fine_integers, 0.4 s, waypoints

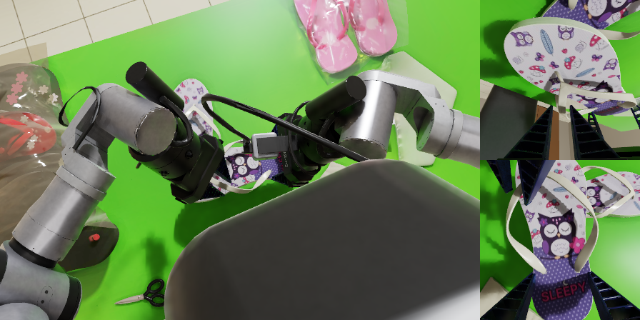R 276 -124 88, 14 48 -87, 96 -28 0, 69. L 261 -17 119, -33 -28 -90, 64 -77 1, 26. Camera 135 5 939, 19 -8 -98, -41 -91 0
27576,-12420,8769,-22178,-16603,-5899,6937,26074,-1663,11924,27451,9807,-6243,2622

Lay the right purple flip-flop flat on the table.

27509,-12382,8746,-22184,-16599,-5898,3536,26093,-1786,11860,27393,9813,-6236,0
